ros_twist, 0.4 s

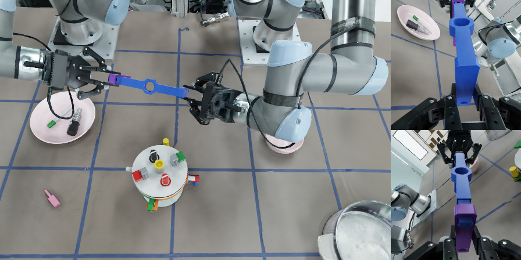R 382 -165 211, -19 87 -45, 76 -16 -63, 26. L 411 29 197, -57 -69 -44, -74 19 65, 27. Camera 876 14 801, -50 5 -86, 1 100 5

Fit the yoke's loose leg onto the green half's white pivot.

right_twist: {linear: {x: -0.004, y: -0.017, z: 0.001}, angular: {x: 0.00, y: 0.00, z: 0.00}}
right_gripper: {position: 0.000}
left_twist: {linear: {x: 0.000, y: 0.000, z: 0.000}, angular: {x: 0.00, y: 0.00, z: 0.00}}
left_gripper: {position: 0.000}
